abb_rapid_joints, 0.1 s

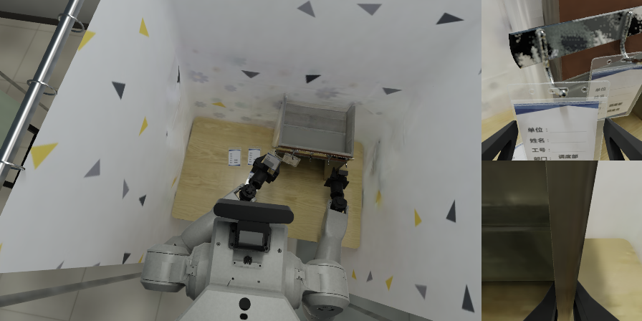R joints 19 -12 -15 98 -12 -11 10, 514 -424 186, 94 -6 -34, -6 -100 0, 12. L joints -4 18 -42 -114 13 26 -17, 479 -90 321, 84 -47 -28, -49 -87 -3, 74. Camera 50 27 1564, 32 2 -95, 10 -99 1
T_ROB_R: MoveAbsJ [19.3,-11.7,-14.7,97.6,-12.4,-11.1,10.0], vmax, fine, tool0;
T_ROB_R: g_MoveTo 12.0;
T_ROB_L: MoveAbsJ [-3.7,17.7,-42.0,-114.4,13.3,26.0,-17.4], vmax, fine, tool0;
T_ROB_L: g_MoveTo 74.0;

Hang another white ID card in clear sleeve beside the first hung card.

T_ROB_R: g_MoveTo 0.0;
T_ROB_L: MoveAbsJ [-3.2,17.4,-41.8,-113.2,13.4,25.8,-17.1], vmax, fine, tool0;
T_ROB_L: g_MoveTo 64.3;
